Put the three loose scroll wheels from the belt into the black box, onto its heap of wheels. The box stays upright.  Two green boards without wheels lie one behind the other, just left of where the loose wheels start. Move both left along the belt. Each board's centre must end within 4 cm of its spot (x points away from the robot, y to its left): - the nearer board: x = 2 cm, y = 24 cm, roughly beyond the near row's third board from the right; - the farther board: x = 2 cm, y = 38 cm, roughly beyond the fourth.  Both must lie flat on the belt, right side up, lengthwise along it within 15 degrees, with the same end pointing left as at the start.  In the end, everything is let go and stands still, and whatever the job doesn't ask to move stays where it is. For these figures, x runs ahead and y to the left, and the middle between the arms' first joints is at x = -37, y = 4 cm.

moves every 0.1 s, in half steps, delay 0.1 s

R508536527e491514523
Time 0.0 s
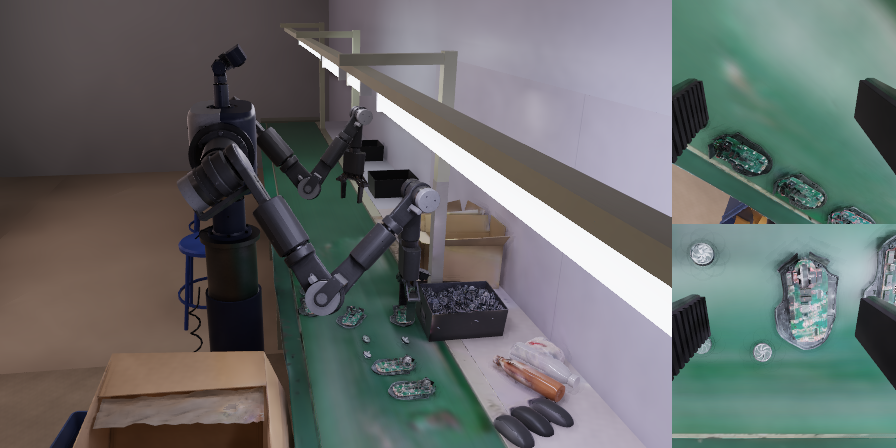C520 R550692598500600501512501401074e497661570 L516677801494600497575502434074e478654774

R525610593502500500500e473544573
R518670640500496502500e453562610
R498644625499492504500e456548597
R488564567502494502500e479522549
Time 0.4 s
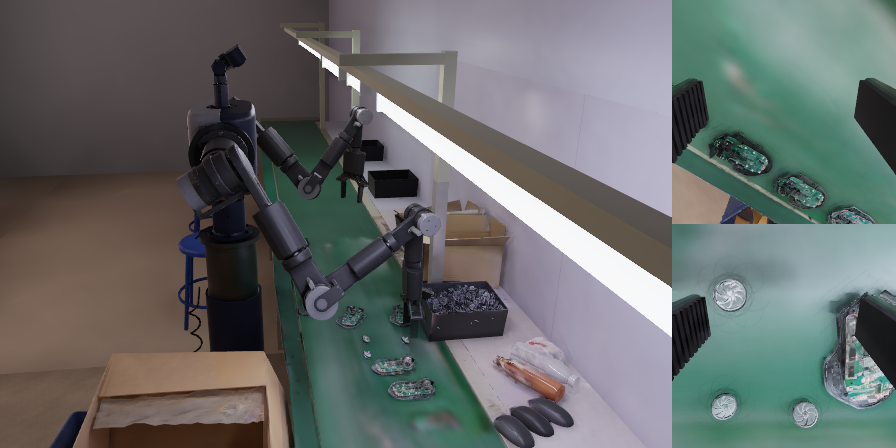C520 R552718617498600499513500401074e492667579 L516677801494600497575502434074e478654774

R497510522
R503496507
R505496505
R506496503
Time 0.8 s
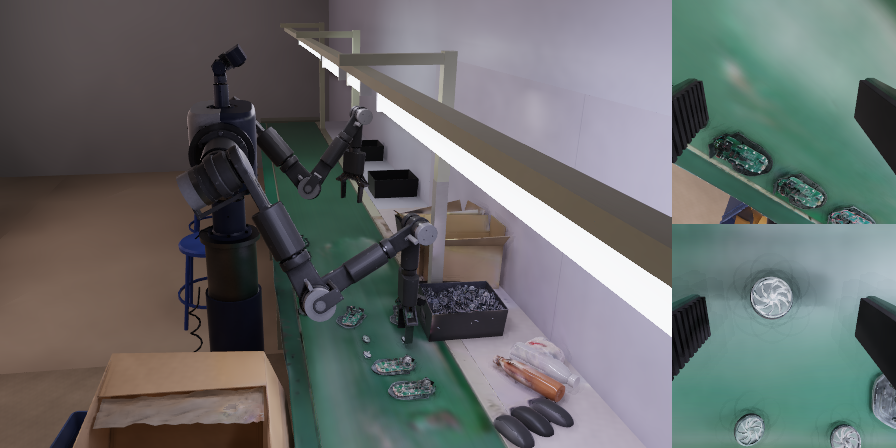C520 R552719619499600500514500401074e490669583 L516677801494600497575502434074e478654774

R506494503
R504496503
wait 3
R501510506500498500495
R501520510500498500495
R501520510500500500490
R499518506500500502490
R499512504500500502490
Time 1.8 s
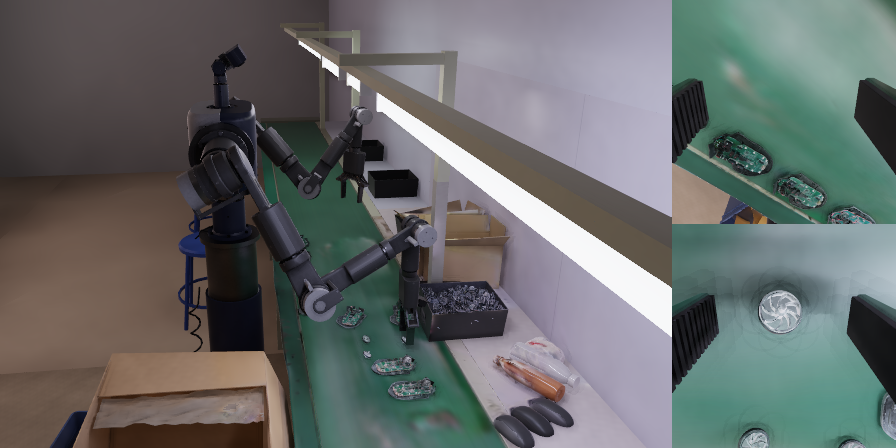C520 R553722621499600500514500401063e489669584 L516677801494600497575502434074e478654774

R498508502500500500490
R498504500500500500490
R498502500500500500490
R500500500500500500490
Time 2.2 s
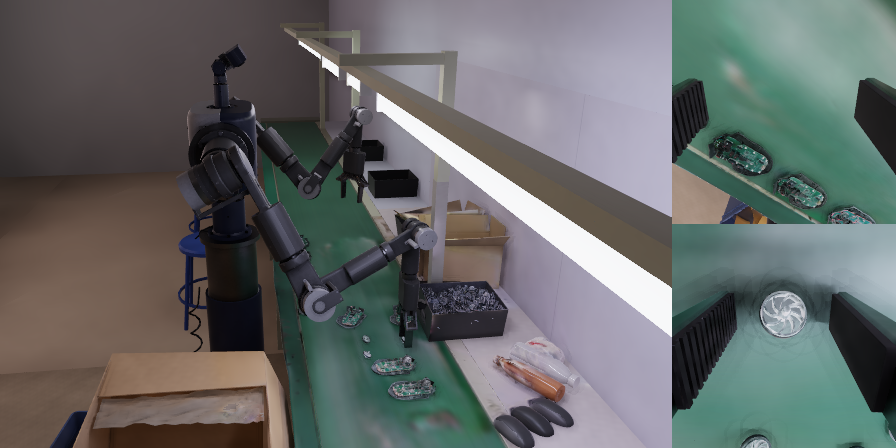C520 R552724621499600500514500401046e489670584 L516677801494600497575502434074e478654774

R500502500500500500490
R500500500500500500490
R500500500500500500490
R502500500500500500490
